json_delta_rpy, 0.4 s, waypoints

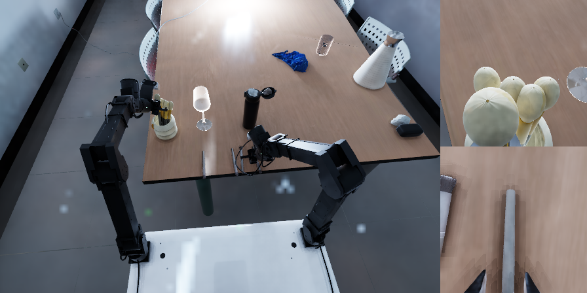R 339 -165 32, 41 3 -91, 10 -100 1, 27. L 548 247 170, 65 -31 -70, -41 -91 2, 13. Camera -179 22 881, 57 -3 -82, -8 -100 -2

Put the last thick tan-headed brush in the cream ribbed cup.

{"right": {"position": {"x": 6.2, "y": 1.1, "z": -11.6}, "rotation": {"roll": 0.0, "pitch": 0.0, "yaw": 0.1}}, "left": {"position": {"x": -1.6, "y": 2.3, "z": -17.5}, "rotation": {"roll": -0.4, "pitch": -1.6, "yaw": -0.6}, "grip": 0.00}}
